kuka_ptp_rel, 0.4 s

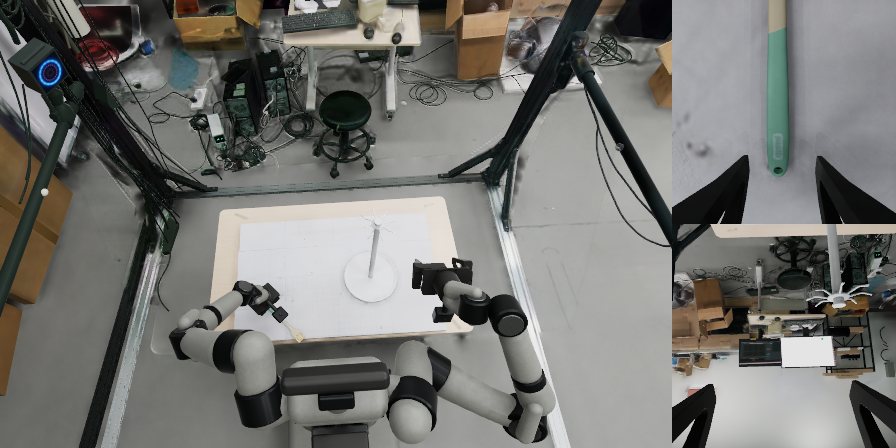R joints 42 72 121 -140 18 -67 -82, 277 -255 562, 79 -1 -61, 2 100 1, 88. L joints -34 46 -67 -76 -46 -13 -46, 373 246 32, 0 0 -100, -69 72 0, 43. Camera -101 -8 1449, 49 -1 -87, -6 -100 -2

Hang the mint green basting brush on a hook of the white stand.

L: PTP_REL {A1 0.82, A2 -1.57, A3 0.51, A4 1.85, A5 -1.21, A6 -0.28, A7 0.47}
L: GRIP(42.3)
